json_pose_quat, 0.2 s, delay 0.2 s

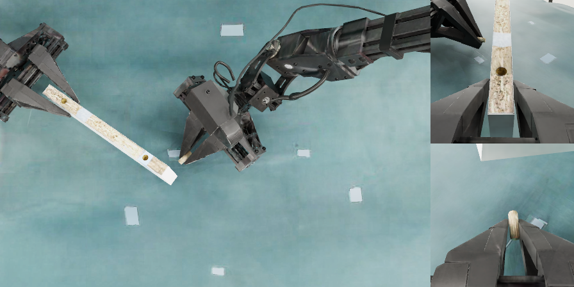R -15 57 33, -55 66 -51, 77 63 -1, 6. L 56 228 73, -58 -81 -10, -81 59 -1, 16. Camera -166 2 797, 22 1 -98, 0 -100 -1
{"right": {"position": [-0.015, 0.057, 0.033], "rotation": [0.447, -0.374, -0.785, -0.207], "gripper": 0.006}, "left": {"position": [0.056, 0.228, 0.073], "rotation": [0.597, 0.335, -0.661, 0.307], "gripper": 0.016}}

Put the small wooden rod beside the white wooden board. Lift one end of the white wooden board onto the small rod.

{"right": {"position": [-0.024, 0.064, 0.031], "rotation": [0.447, -0.373, -0.786, -0.206], "gripper": 0.000}, "left": {"rotation": [0.597, 0.335, -0.661, 0.308], "gripper": 0.000}}
